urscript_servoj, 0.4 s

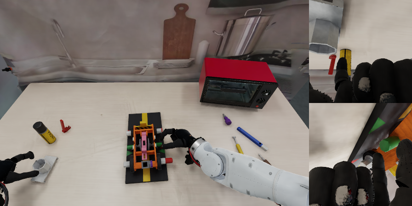R joints -51 -51 4 -72 5 -10 -25, 462 -37 50, -15 96 -25, -96 -8 27, 27, tips -7 -135 193, 1 -175 188, -4 -127 90, 6 -125 86, 10 -127 69. L joints 129 -43 -102 -94 38 6 12, 347 482 62, 30 -40 -87, 80 60 0, 59, tips -46 121 192, -38 192 188, -11 134 94, -1 132 79, 10 126 67. Camera 93 -15 699, 68 1 -73, 0 -100 -2
servoj([-0.8930, -0.8942, 0.0740, -1.2585, 0.0821, -0.1685, -0.4391]) # right
rq_move(177) # right
set_thumb([-0.007, -0.135, 0.193]) # right
set_index([0.001, -0.175, 0.188]) # right
set_middle([-0.004, -0.127, 0.090]) # right
set_ring([0.006, -0.125, 0.086]) # right
set_little([0.010, -0.127, 0.069]) # right
servoj([2.2466, -0.7552, -1.7866, -1.6384, 0.6695, 0.1065, 0.2033]) # left
rq_move(90) # left
set_thumb([-0.046, 0.121, 0.192]) # left
set_index([-0.038, 0.192, 0.188]) # left
set_middle([-0.011, 0.134, 0.094]) # left
set_ring([-0.001, 0.132, 0.079]) # left
set_little([0.010, 0.126, 0.067]) # left

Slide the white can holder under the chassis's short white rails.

rq_move(168) # right
servoj([2.1696, -0.7667, -1.7134, -1.5851, 0.6923, 0.1136, 0.2173]) # left
rq_move(83) # left
set_index([-0.037, 0.191, 0.188]) # left
